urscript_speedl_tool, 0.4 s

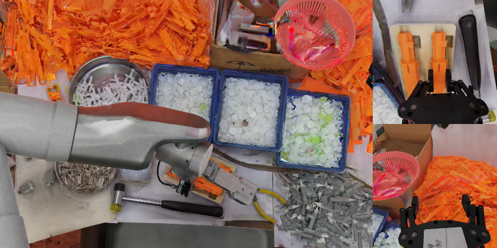R 377 818 318, -15 28 95, 99 -2 17, 70. L 14 1027 147, 8 100 -4, -41 0 -91, 18. Camera 1062, 0 97 25, 100 0 0

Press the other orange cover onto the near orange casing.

speedl(in_tool([0.000, 0.000, 0.000, 0.00, 0.00, 0.00]), a=5) # right
rq_move(0) # right
speedl(in_tool([0.000, 0.000, -0.004, -0.01, -0.01, 0.00]), a=5) # left
rq_move(142) # left
